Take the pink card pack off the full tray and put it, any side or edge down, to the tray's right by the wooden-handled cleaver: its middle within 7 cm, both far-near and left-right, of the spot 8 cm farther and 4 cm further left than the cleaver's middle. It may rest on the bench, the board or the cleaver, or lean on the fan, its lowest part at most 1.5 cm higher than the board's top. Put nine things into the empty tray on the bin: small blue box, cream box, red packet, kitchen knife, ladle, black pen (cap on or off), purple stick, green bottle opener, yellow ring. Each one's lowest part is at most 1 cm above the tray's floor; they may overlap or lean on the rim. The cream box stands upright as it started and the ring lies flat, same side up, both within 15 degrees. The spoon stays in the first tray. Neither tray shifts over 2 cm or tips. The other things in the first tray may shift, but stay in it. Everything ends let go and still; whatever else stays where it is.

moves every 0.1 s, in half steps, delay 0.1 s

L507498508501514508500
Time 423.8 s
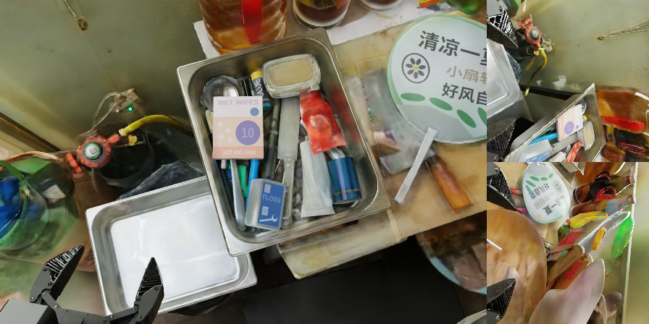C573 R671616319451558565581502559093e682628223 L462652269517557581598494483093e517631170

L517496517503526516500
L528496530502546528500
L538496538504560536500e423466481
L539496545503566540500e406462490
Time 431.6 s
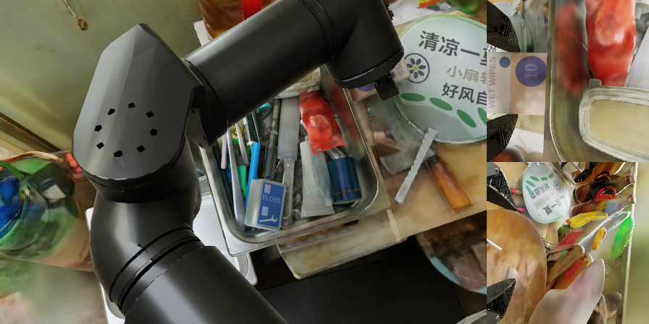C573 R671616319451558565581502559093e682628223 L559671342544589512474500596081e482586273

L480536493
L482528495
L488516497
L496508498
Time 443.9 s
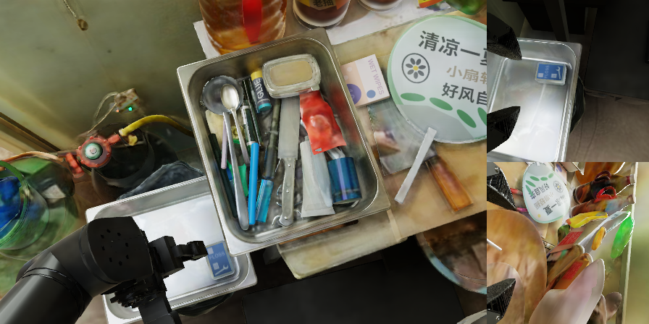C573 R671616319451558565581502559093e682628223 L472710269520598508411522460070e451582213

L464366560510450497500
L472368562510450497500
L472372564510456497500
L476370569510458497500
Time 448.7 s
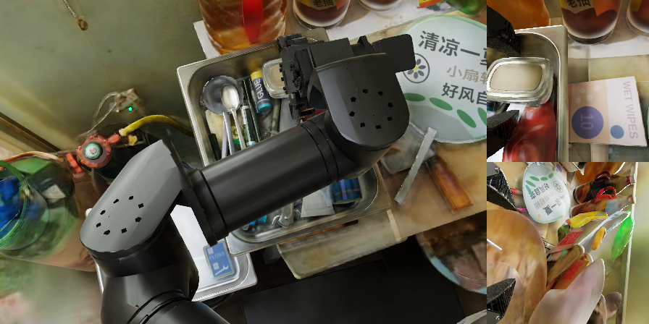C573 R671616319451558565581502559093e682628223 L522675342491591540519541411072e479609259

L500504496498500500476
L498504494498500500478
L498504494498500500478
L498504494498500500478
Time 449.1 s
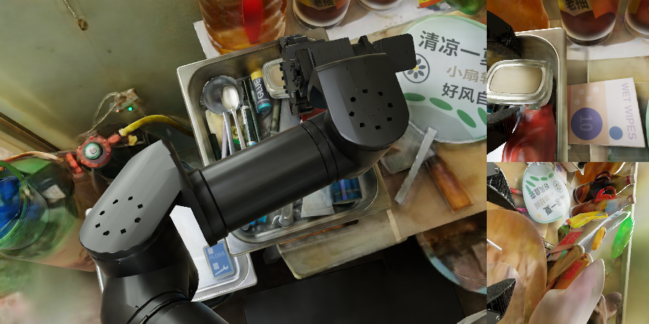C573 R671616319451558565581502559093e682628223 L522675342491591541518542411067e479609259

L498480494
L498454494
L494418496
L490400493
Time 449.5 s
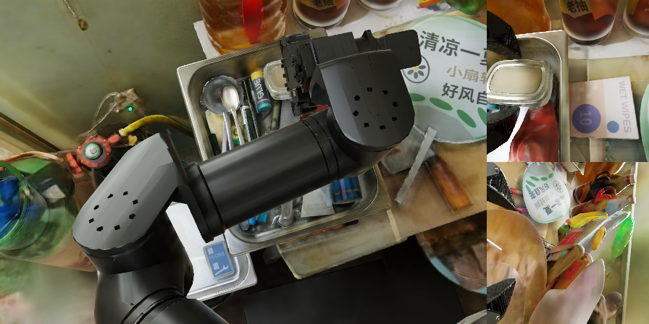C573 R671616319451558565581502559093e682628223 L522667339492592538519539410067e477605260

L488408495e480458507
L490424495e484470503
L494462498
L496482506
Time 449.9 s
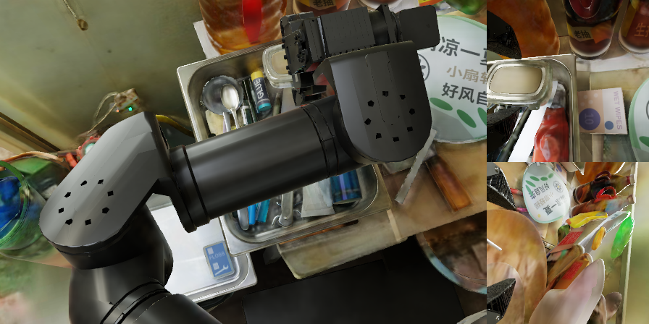C573 R671616319451558565581502559093e682628223 L521653338492592539518540410067e474598261

L496496502
L496496502
L498496502
L498496502
L498496502
L498496504
L498496504
L498498502
hold
L498498502
L498498502
L498498502
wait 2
L475498490
L451496479
L414496458
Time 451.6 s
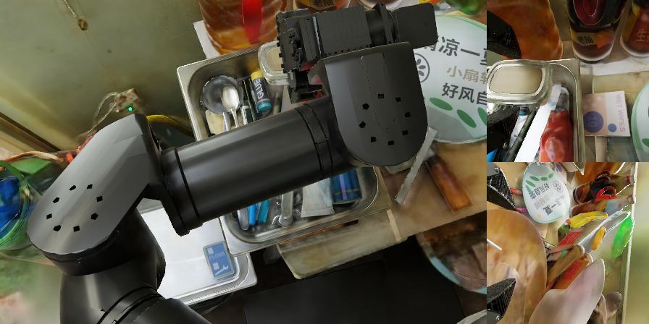C573 R671616319451558565581502559093e682628223 L518653337491591540518541411067e471597258

L393494447
L378494440
L378492440e441482364
L374490438e451464363
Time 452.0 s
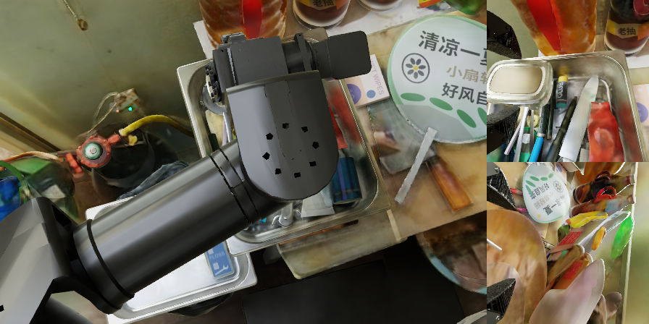C573 R671616319451558565581502559093e682628223 L497652327492591540518541410067e459594238

L372492438
L372500438
L374510436
L382536428
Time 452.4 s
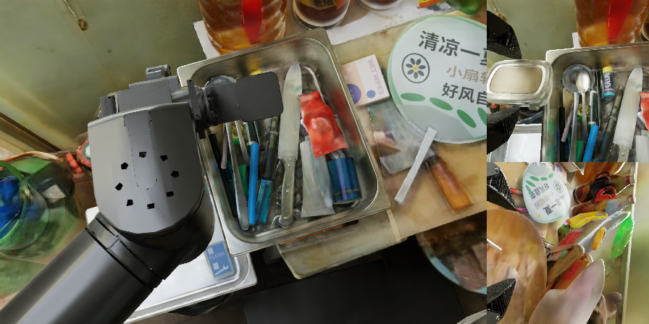C573 R671616319451558565581502559093e682628223 L474652315493591540518541411067e451581213

L391556425
L415588420
L431606423496496500490
L461624427494496498490
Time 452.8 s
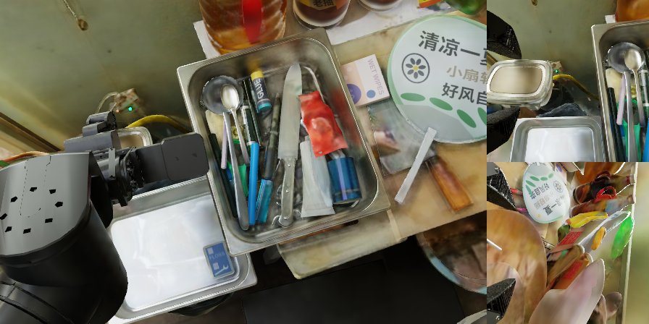C573 R671616319451558565581502559093e682628223 L455664303491590542518543411067e451565201

L472630432494496500490
L490634439e497540516
L494636439
L491636447
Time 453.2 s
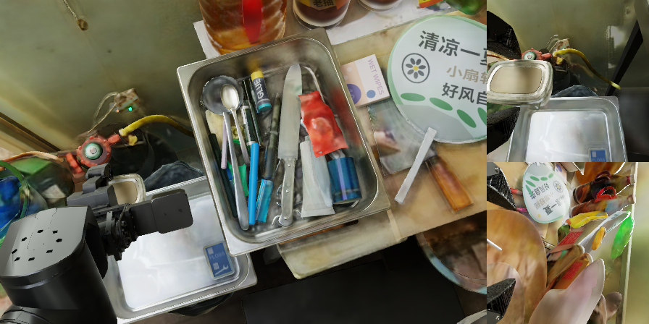C573 R671616319451558565581502559093e682628223 L448691290490591541519542411067e451573203

L489636455
L486640465
L483640477
L483636491
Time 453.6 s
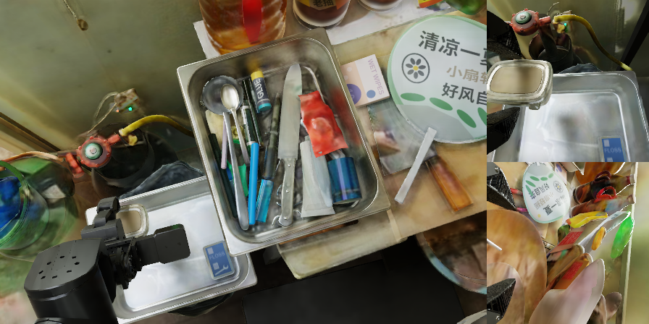C573 R671616319451558565581502559093e682628223 L445718284491591540519541411067e454590206

L480632501
L484604505e545600521
L488576505e541578517
L490556505
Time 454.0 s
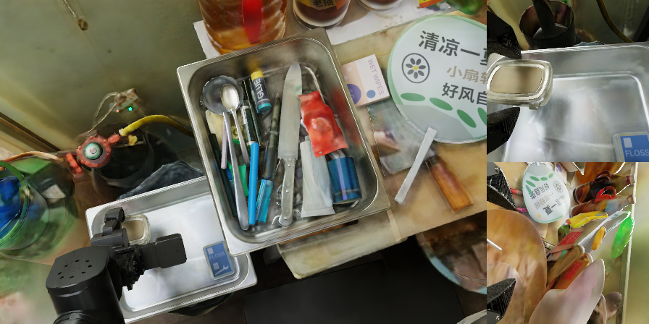C573 R671616319451558565581502559093e682628223 L441739285491591540519541410067e461608211

L492548503
L495542508
L500544506
L500544506
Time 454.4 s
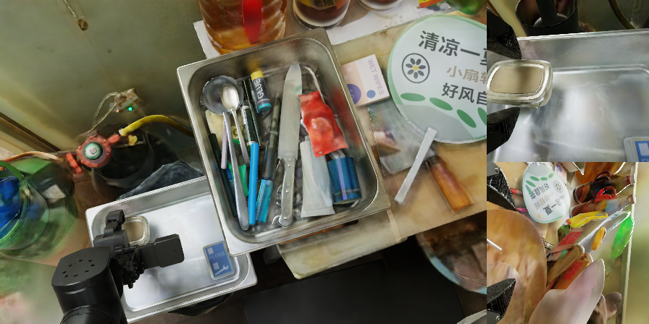C573 R671616319451558565581502559093e682628223 L440747285491591539519541411067e467617215

L500542506
L500526502
L504510500
hold
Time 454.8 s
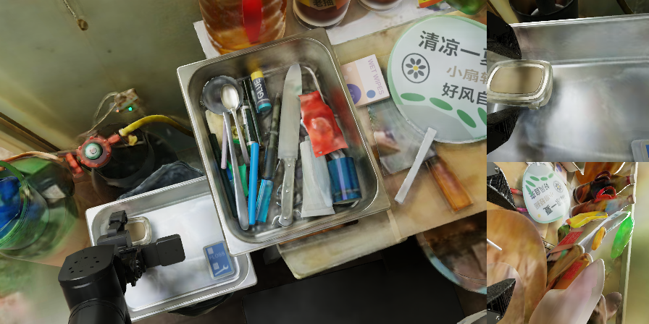C573 R671616319451558565581502559093e682628223 L439753286491591539520540411067e471622220

hold
hold
hold
L502502500500500500514
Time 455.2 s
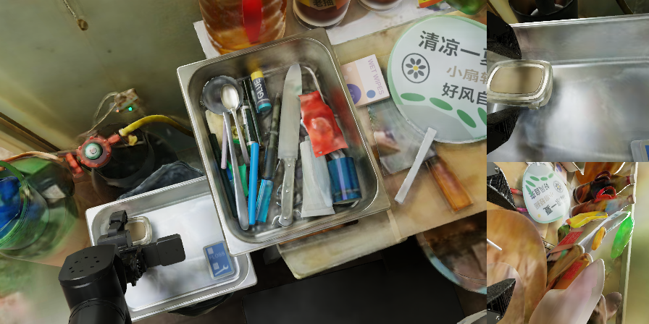C573 R671616319451558565581502559093e682628223 L439753286491591539519540411067e471622220

L502502500500500500514
L502502500500500500512
L500502500500500500506
hold
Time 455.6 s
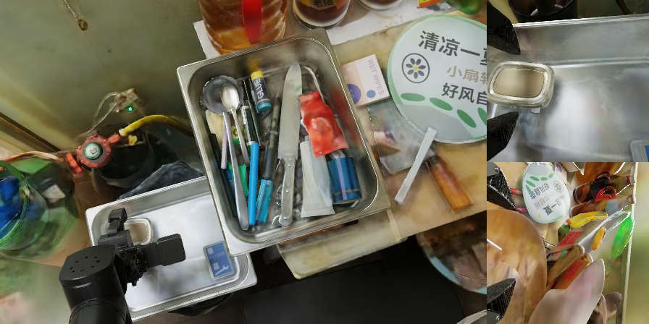C573 R671616319451558565581502559093e682628223 L439753286491591540520541411080e471622220

hold
L504500500
L504500500
L504470498
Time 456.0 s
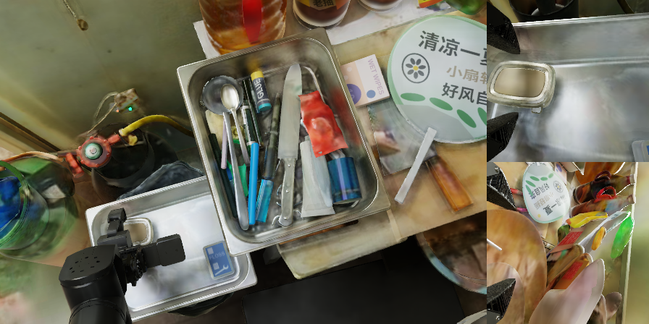C573 R671616319451558565581502559093e682628223 L439753286491591540520541411080e469620218

L504440494
L507410490
L515400489
L525382488
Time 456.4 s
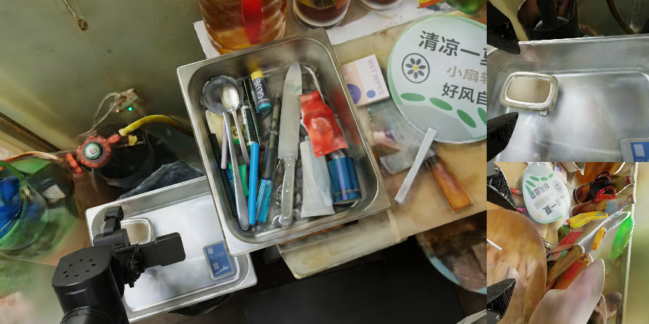C573 R671616319451558565581502559093e682628223 L441740285490591539520541411080e462610211

L529370486
L529362492
L528360496
L524358508506526496460
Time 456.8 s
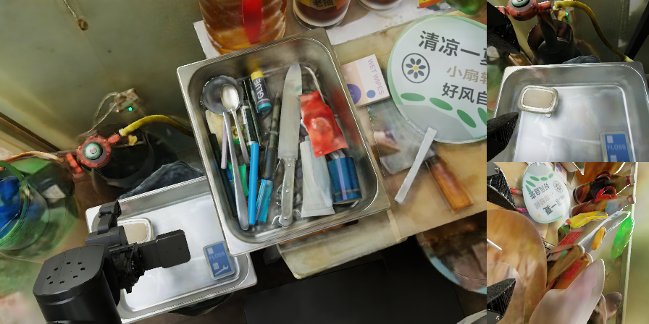C573 R671616319451558565581502559093e682628223 L447711283491591539520540411080e453584204

L519360515510550495460
L501362514508554499464
L499360520508550499482e509378517
L500358526510548499494e515392521
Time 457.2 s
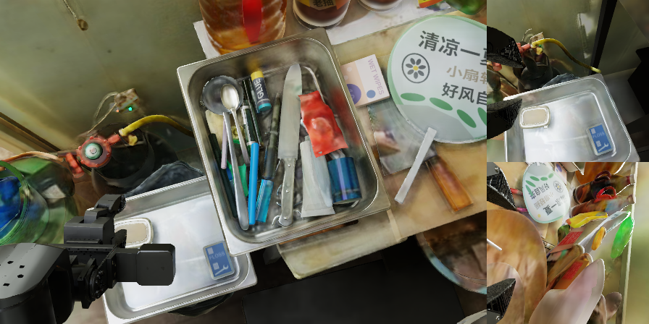C573 R671616319451558565581502559093e682628223 L452687285509589545494546411041e451563203

L506364526508550499500
L528372532510554497500
L543376543512558497500
L575402551512558497500
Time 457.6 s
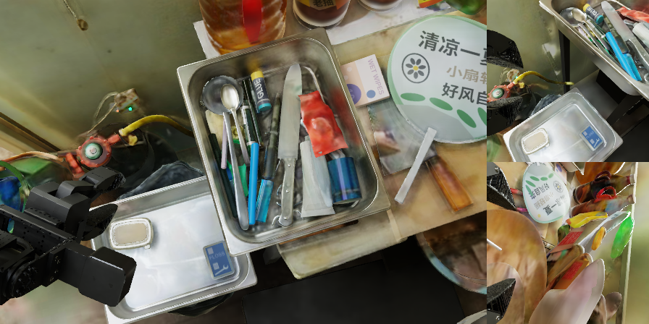C573 R671616319451558565581502559093e682628223 L459659291533585541459552425038e453551206

L596424558514554497500
L623458556512548493500
L613482551508538495500
L582492535506526494500
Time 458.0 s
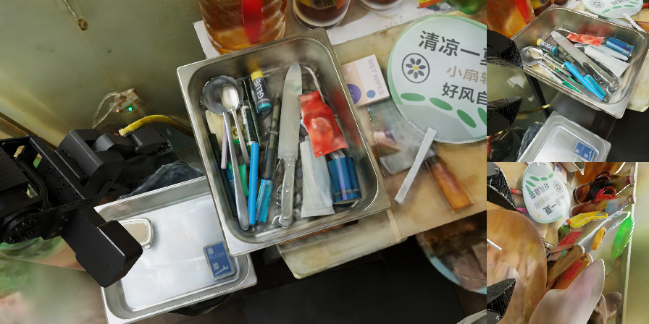C573 R671616319451558565581502559093e682628223 L479650300547582533438557446038e451557211

L592496536508528495500e502476566
L618504542508536497500e513434607
L634514537504542498500
L632518532504544498500
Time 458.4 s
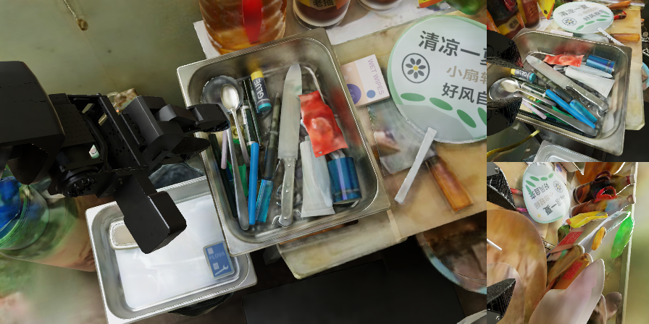C573 R671616319451558565581502559093e682628223 L497649308556578529432563462038e452557223

L607522527504536498500
L583524523502528498500
L563540524500514500500
L560550528
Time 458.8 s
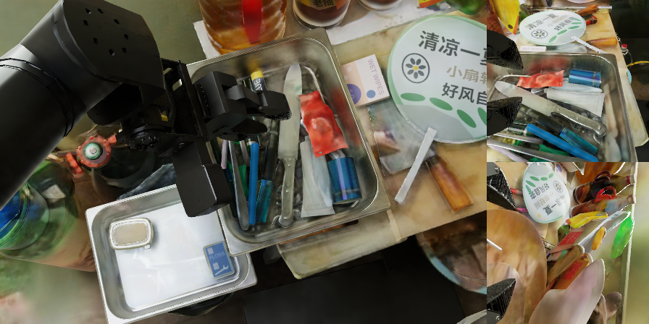C573 R671616319451558565581502559093e682628223 L518654315562576517426565480038e459553245

L549556517
L537552512e514530537
L520532507e505522518
L508510503
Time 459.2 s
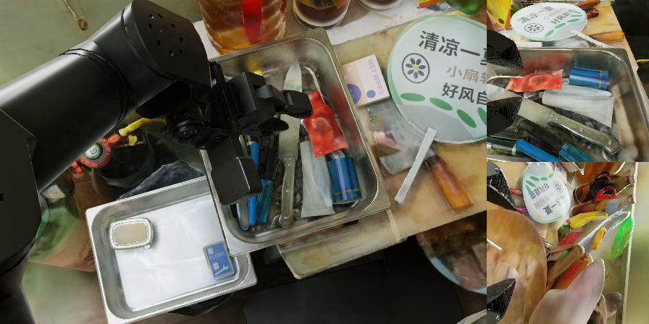C573 R671616319451558565581502559093e682628223 L525664317562576516426565480038e462556252

hold
hold
hold
L504506502497498486500
L508514505492494471500
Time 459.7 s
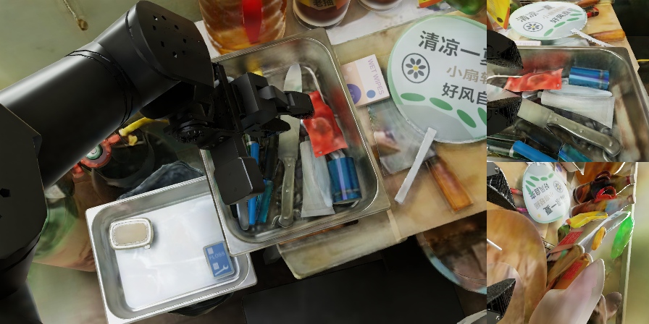C573 R671616319451558565581502559093e682628223 L526663318566573517429568480038e463560254

L506526504484490463500
L510528507483490457500
L515534509488494471500
L522540507493498490500
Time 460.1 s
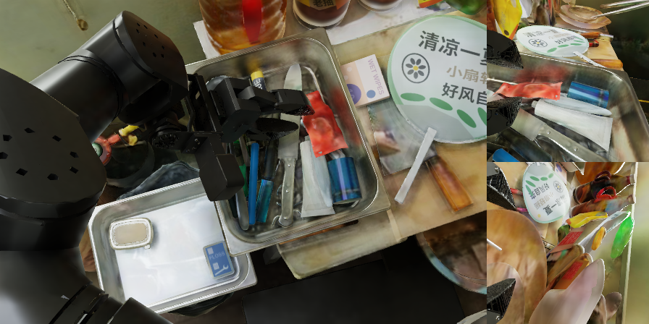C573 R671616319451558565581502559093e682628223 L528668319582556515450581469038e466569260

L532522506
L532514506
L532510506
L532510504
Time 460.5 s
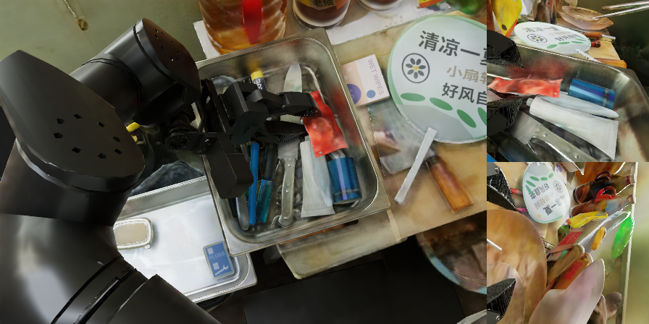C573 R671616319451558565581502559093e682628223 L533672321582555515451581468038e469574264

L522506501
L510502501
L504500500
hold
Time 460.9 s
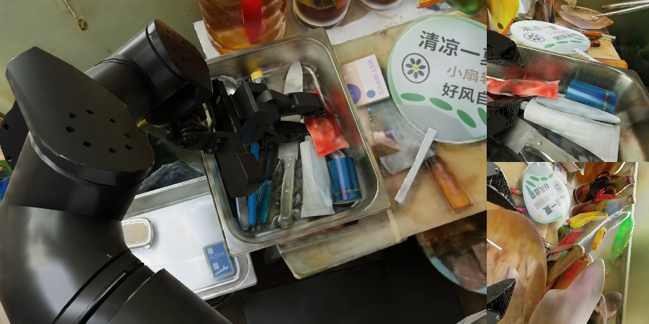C573 R671616319451558565581502559093e682628223 L536672321583555514452581468038e470574265

L504498500
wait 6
L502500500502500498462
L500500500502500500461
L500502498500500500471
L498500500500498500489
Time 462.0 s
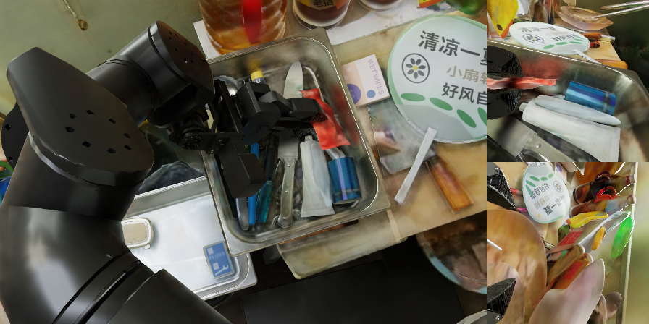C573 R671616319451558565581502559093e682628223 L536672321583554514452582469009e470574265

L498500500500498500492
L496500500500500500491
L496500502500500500491
L491480509
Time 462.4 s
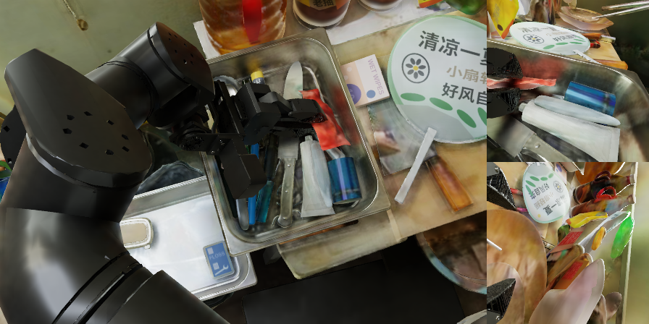C573 R671616319451558565581502559093e682628223 L536672321583554515452582468009e470573264

L489462515
L475442514
L466438502
L453424487
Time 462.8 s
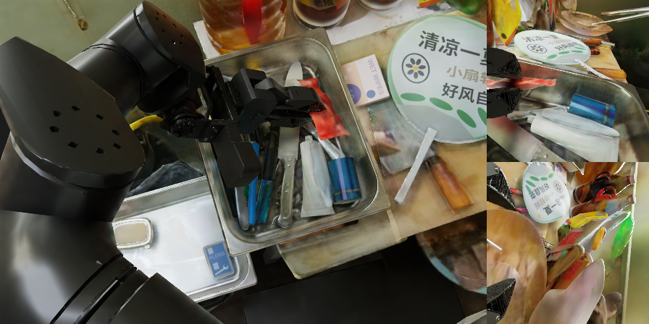C573 R671616319451558565581502559093e682628223 L533662323583554514452582469009e468569262

L445414476
L453426479
L465446486
L483476489
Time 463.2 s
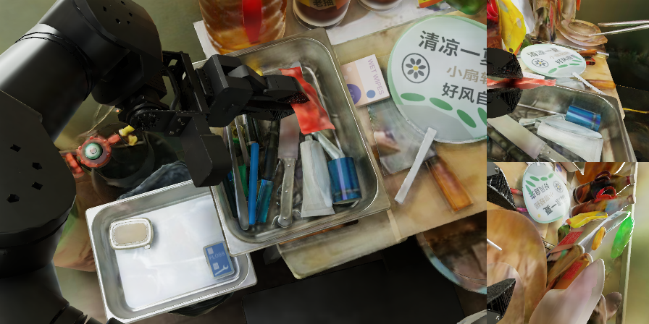C573 R671616319451558565581502559093e682628223 L524648319583554514452582469009e463562256

L492492497
L498502496
L496502498
L496502498
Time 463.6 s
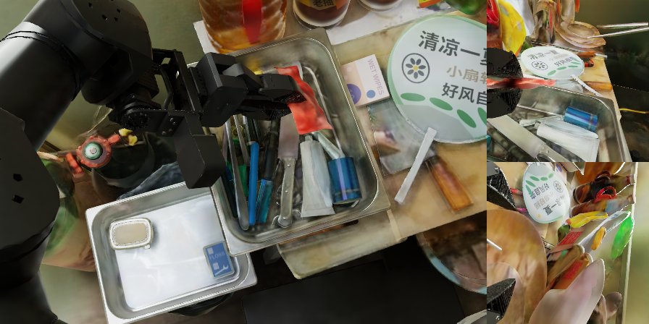C573 R671616319451558565581502559093e682628223 L524647318583554515452582469009e462560254

L496502500
L496502500
L496502500
L496500498
L496500498
L496502498
L496502498
L496502498
L496502498
L496502498
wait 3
L475500490498492502491
L449498483496486506491
L410496470495474512491
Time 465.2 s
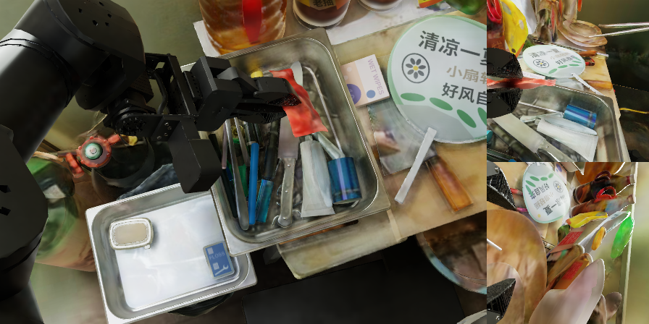C573 R671616319451558565581502559093e682628223 L519648316581556518452580465009e459560247

L388492463495466514491
L375492456495462514491
L375492456495462514492
L376490458495462512492e478582338
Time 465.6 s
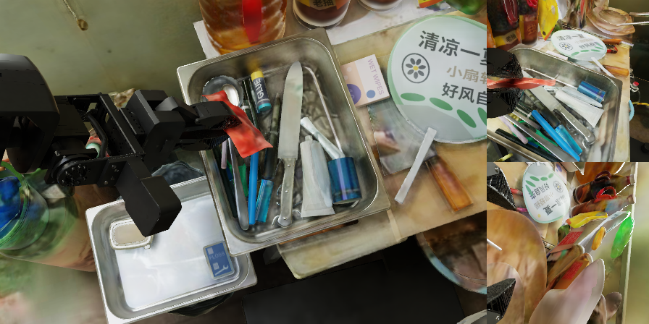C573 R671616319451558565581502559093e682628223 L494647307567567532453572449009e452564224

L390488465497464510492e498638346
L431484482502476504492
L427490483504472506492
L396506467497462514492e546618409
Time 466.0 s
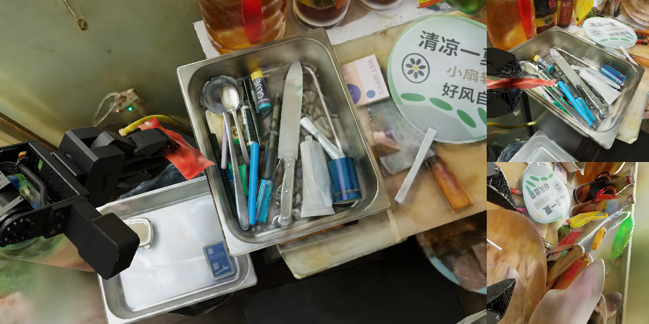C573 R671616319451558565581502559093e682628223 L475648299553574541457565437009e454584199

L390536459499446512492e564616400
L400556460501444512492
L431590454502444504492
L452608461506444498492
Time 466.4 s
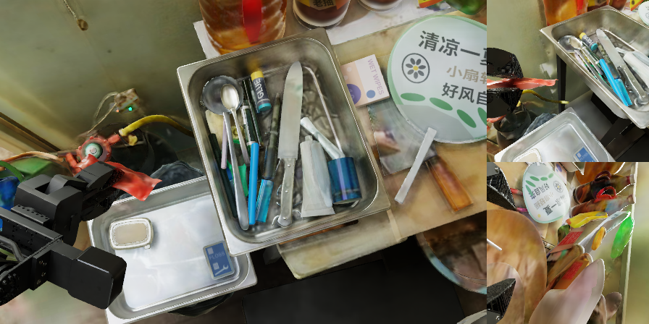C573 R671616319451558565581502559093e682628223 L454660291528578556480562424009e467604182

L482624465506448494492
L500628470506452494492
L512632475506456494492
L514632477504456494492
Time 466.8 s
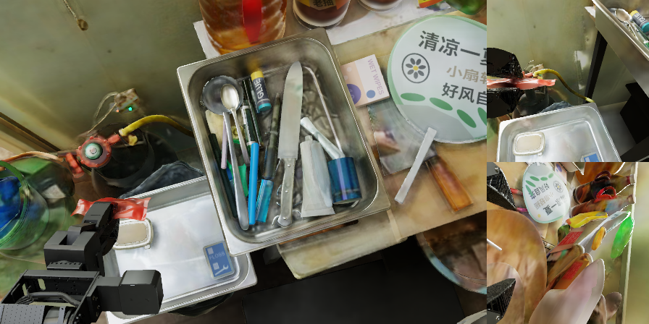C573 R671616319451558565581502559093e682628223 L451686285507575566508566425009e487619173

L513630479506450494492
L515632479508444495492
L533632488504460494492
L546630501502478494492
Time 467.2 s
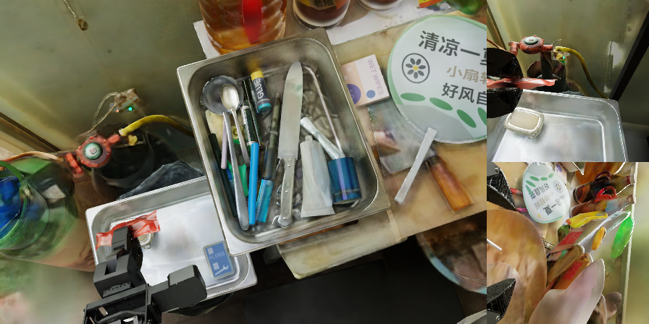C573 R671616319451558565581502559093e682628223 L454713281486572568533568435009e506631174

L555618518500490496492
L568616526e501524544
L562590532e489518539
L550572525
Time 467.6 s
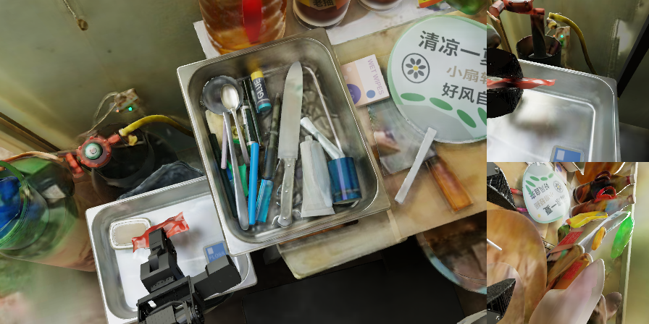C573 R671616319451558565581502559093e682628223 L463732285483572568537568437009e511636181

L529552524
L518544525
L508538529
L504538530e477508543
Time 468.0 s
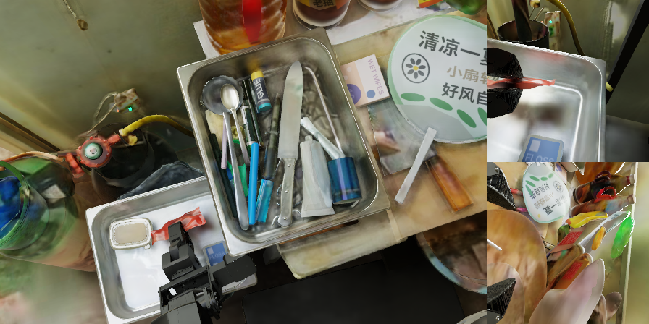C573 R671616319451558565581502559093e682628223 L469744290484572567537568436009e510640190

L502536532e473506544
L500534528
L499520516
L496506506
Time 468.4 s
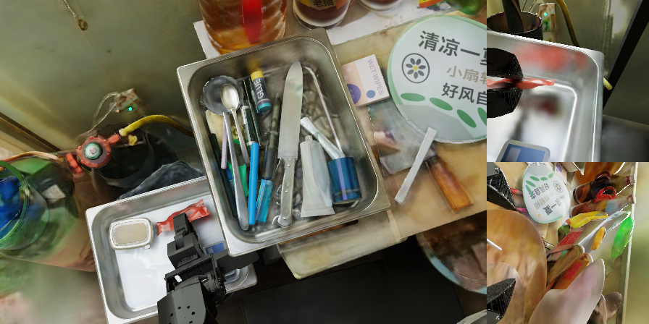C573 R671616319451558565581502559093e682628223 L470750296484572567537568437009e507641197

hold
hold
hold
L498500500500500502522
L498500500500500502522
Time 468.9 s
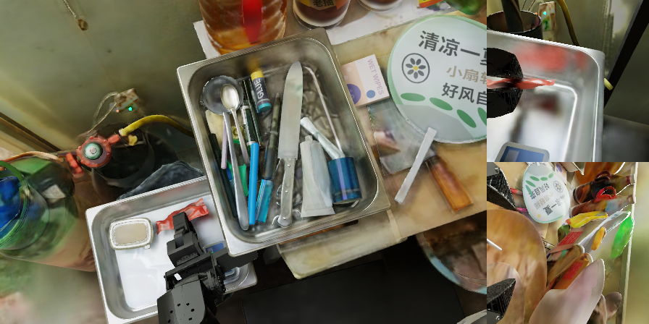C573 R671616319451558565581502559093e682628223 L470750296484572567537568436011e507641198

L500500500500500500518
L500500500500500500507
hold
hold
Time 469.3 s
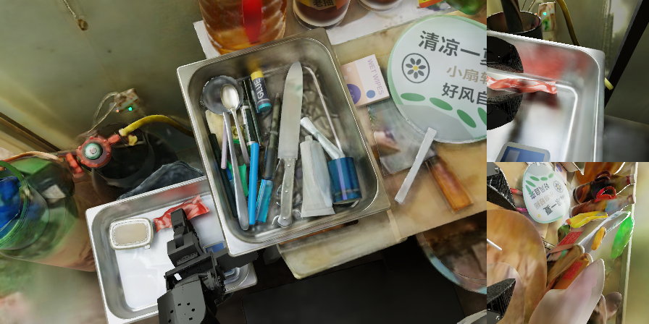C573 R671616319451558565581502559093e682628223 L470750296484572567537568436029e507641197

hold
hold
L499476480
L501454460
L481434445
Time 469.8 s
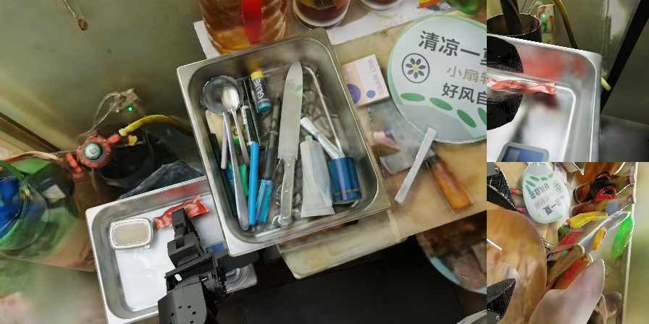C573 R671616319451558565581502559093e682628223 L471746293484572568536568436029e507639192

L467424446
L439404456
L422396461e456450433
L424380471e458446435
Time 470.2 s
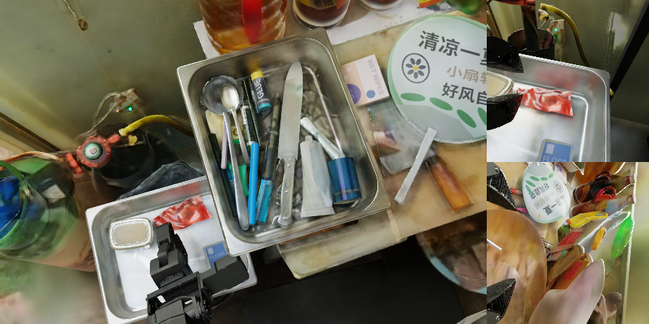C573 R671616319451558565581502559093e682628223 L464731285484572567537567436029e505633179

L438374474
L467378484495530510500
L481388491489560517500
L486378495487568521500
